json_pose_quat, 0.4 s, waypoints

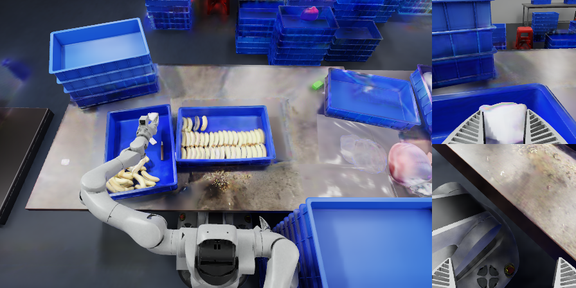R 139 -200 20, 56 26 -79, 67 -70 24, 119. L 757 406 154, 92 1 -40, 1 -100 -1, 49. Camera -123 16 1330, 51 -1 -86, 2 -100 2
{"right": {"position": [0.139, -0.200, 0.020], "rotation": [0.007, -0.864, -0.385, -0.324], "gripper": 0.119}, "left": {"position": [0.757, 0.406, 0.154], "rotation": [0.005, -0.837, -0.002, -0.547], "gripper": 0.049}}

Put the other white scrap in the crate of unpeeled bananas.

{"right": {"rotation": [0.006, -0.865, -0.384, -0.324]}, "left": {"position": [0.767, 0.406, 0.091], "rotation": [0.003, -0.838, -0.003, -0.545], "gripper": 0.046}}
